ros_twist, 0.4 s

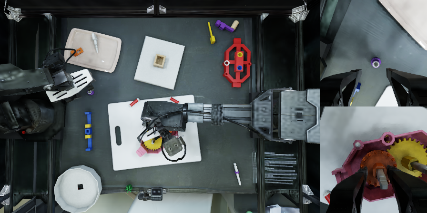R -57 -31 56, -35 -21 -91, -53 85 1, 31. L 90 275 59, 0 0 -100, 49 -87 0, 45. Camera 15 -8 701, 3 -1 -100, 0 -100 1

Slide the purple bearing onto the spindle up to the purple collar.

right_twist: {linear: {x: 0.037, y: 0.019, z: 0.119}, angular: {x: -0.02, y: 0.01, z: 0.00}}
right_gripper: {position: 0.031}
left_twist: {linear: {x: 0.000, y: 0.000, z: 0.000}, angular: {x: 0.00, y: 0.00, z: 0.00}}
left_gripper: {position: 0.046}
